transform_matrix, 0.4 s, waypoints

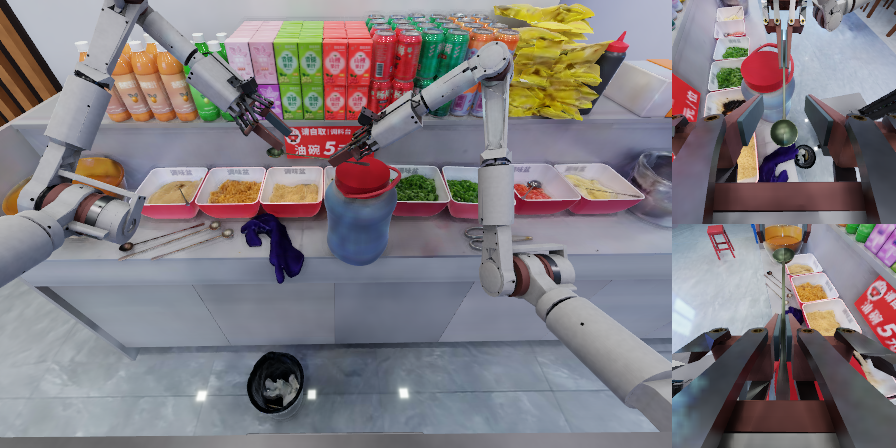R 648 -7 1144, 15 74 -65, 98 -20 0, 5. L 672 109 1181, -14 -72 -68, -98 20 0, 48. Base. Head 0 46. Camera 115 -1 1485, 70 0 -71, -1 -100 0
right matrix: 0.133 0.979 0.152 0.648 0.636 -0.202 0.745 -0.007 0.760 -0.002 -0.649 1.144; gripper: 0.005
left matrix: -0.133 -0.980 -0.145 0.672 -0.671 0.197 -0.715 0.109 0.730 0.002 -0.684 1.181; gripper: 0.048
base: 0.000 0.000 0.000
head: 0.000 0.797

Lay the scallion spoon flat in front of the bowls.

right matrix: 0.133 0.979 0.153 0.648 0.635 -0.203 0.745 -0.007 0.761 -0.002 -0.649 1.144; gripper: 0.000
left matrix: -0.133 -0.980 -0.148 0.673 -0.671 0.199 -0.715 0.105 0.730 0.004 -0.684 1.182; gripper: 0.050
